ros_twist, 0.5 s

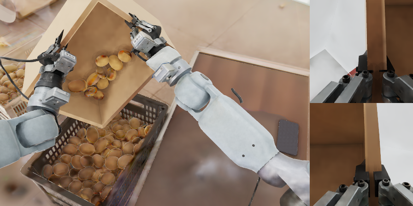R 789 14 496, 73 58 37, 15 -66 73, 6. L 765 186 454, 94 -14 30, 11 -72 -69, 5. Camera 68 -26 926, 66 -4 -75, -6 -100 0

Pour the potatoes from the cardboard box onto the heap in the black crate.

right_twist: {linear: {x: -0.128, y: -0.049, z: -0.056}, angular: {x: 0.08, y: -0.64, z: -0.18}}
right_gripper: {position: 0.000}
left_twist: {linear: {x: -0.068, y: -0.045, z: -0.045}, angular: {x: 0.08, y: -0.63, z: -0.19}}
left_gripper: {position: 0.000}
